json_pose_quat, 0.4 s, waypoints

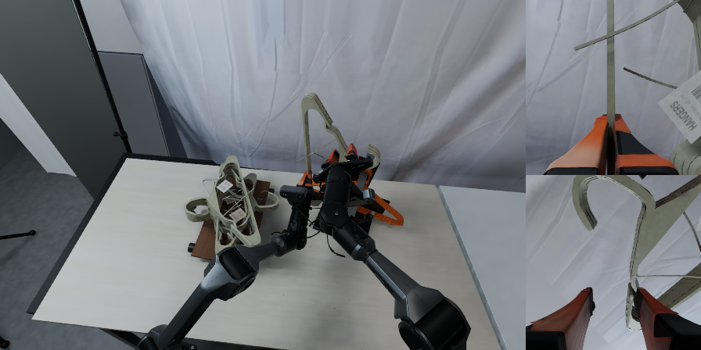R 466 -140 420, 98 -22 2, 17 70 -69, 45. L 536 -70 240, 94 -19 28, -26 -93 26, 5. Camera -95 46 946, 66 4 -75, 9 -100 2
{"right": {"position": [0.466, -0.140, 0.420], "rotation": [0.630, -0.188, 0.675, -0.336], "gripper": 0.045}, "left": {"position": [0.536, -0.070, 0.240], "rotation": [0.189, 0.599, 0.024, 0.778], "gripper": 0.005}}

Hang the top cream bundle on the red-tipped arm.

{"right": {"position": [0.471, -0.132, 0.421], "rotation": [0.632, -0.179, 0.679, -0.327], "gripper": 0.044}, "left": {"position": [0.530, -0.076, 0.267], "rotation": [0.196, 0.563, 0.029, 0.802], "gripper": 0.000}}
